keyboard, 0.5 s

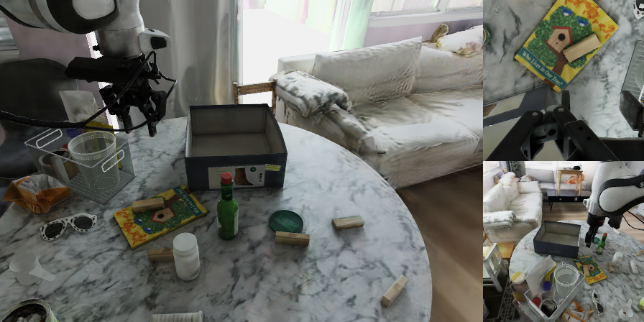R -216 352 605, 2 100 -1, -97 2 24, 55. Camera 576, 1 58 81, 100 -2 0

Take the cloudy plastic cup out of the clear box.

> a57 f6 w26 l1
